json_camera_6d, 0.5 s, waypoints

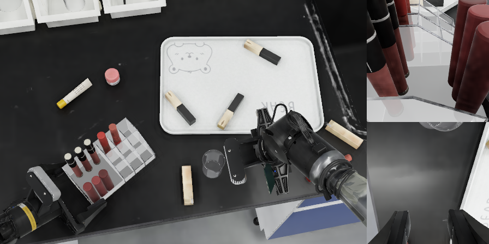R 165 69 921, 3 22 98, -23 -95 22, 33. L -210 133 973, 68 -38 62, 66 68 -32, 93. Camera 968, 0 -41 -91
{"right": {"position": [0.165, 0.069, 0.921], "rotation": [-0.972, 0.234, -0.025, -0.233, -0.948, 0.217], "gripper": 0.033}, "left": {"position": [-0.210, 0.133, 0.973], "rotation": [0.305, -0.630, -0.714, 0.663, 0.679, -0.316], "gripper": 0.093}}

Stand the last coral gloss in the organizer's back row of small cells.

{"right": {"position": [0.277, 0.104, 0.959], "rotation": [-0.780, 0.526, 0.341, -0.469, -0.850, 0.238], "gripper": 0.033}, "left": {"position": [-0.210, 0.133, 0.973], "rotation": [0.304, -0.630, -0.714, 0.663, 0.679, -0.316], "gripper": 0.083}}
